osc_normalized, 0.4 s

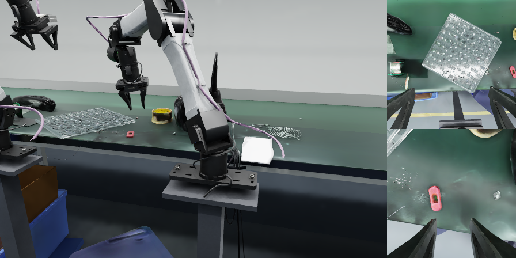R 284 13 108, 16 -5 -99, 31 -95 10, 40. L 275 349 300, 46 -2 -89, -1 -100 2, 90. Camera -577 -409 337, 92 23 -32, 25 -97 0

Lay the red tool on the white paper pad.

[-0.024, 0.112, -0.199, 0.090, 0.136, 0.040, 0.13, 0.000, 0.000, 0.000, 0.000, 0.000, 0.000, -1.00]
